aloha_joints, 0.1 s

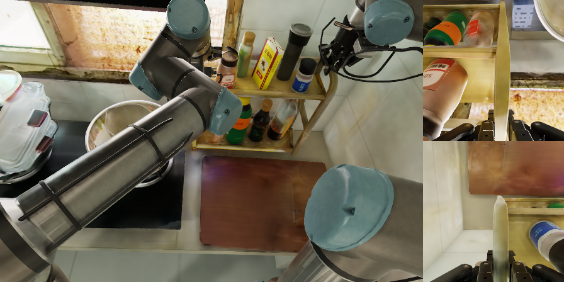R joints 74 -76 65 -87 -90 -15, 636 -342 414, 13 -3 -99, 0 100 -3, 19. L joints 49 -84 88 -126 -69 -36, 645 47 413, 62 -5 -79, 0 100 -7, 17. Camera 12 36 919, 57 -5 -82, 2 -100 7
[0.854, -1.459, 1.528, -2.207, -1.204, -0.624, 0.19, 1.300, -1.325, 1.129, -1.513, -1.568, -0.266, 0.22]

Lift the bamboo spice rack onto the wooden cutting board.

[0.830, -1.498, 1.573, -2.202, -1.191, -0.646, 0.00, 1.291, -1.376, 1.188, -1.526, -1.568, -0.275, 0.00]
